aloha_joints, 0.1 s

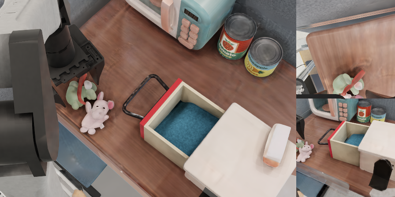R joints 46 108 68 -50 -2 -33, 216 196 36, -2 2 -100, 98 -18 -2, 74. Camera 70 -109 770, 28 25 -93, 66 -75 0
[0.803, 1.877, 1.188, -0.879, -0.028, -0.583, 1.00]

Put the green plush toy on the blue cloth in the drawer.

[0.792, 1.883, 1.161, -0.817, -0.035, -0.577, 0.99]
